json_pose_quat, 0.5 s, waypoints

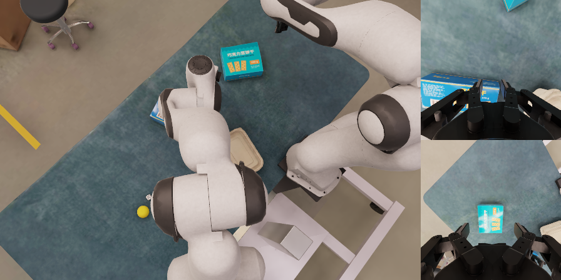R 408 -438 316, 0 0 -100, -81 58 0, 85. L 419 -106 105, -1 1 -100, -89 -45 0, 36. Camera 119 156 1233, 16 -16 -97, -71 -71 0
{"right": {"position": [0.408, -0.438, 0.316], "rotation": [0.000, 0.458, -0.889, 0.000], "gripper": 0.085}, "left": {"position": [0.419, -0.106, 0.105], "rotation": [0.001, -0.852, 0.523, 0.005], "gripper": 0.036}}

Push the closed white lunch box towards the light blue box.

{"left": {"position": [0.211, -0.106, 0.130], "rotation": [-0.043, -0.951, 0.306, -0.005]}}
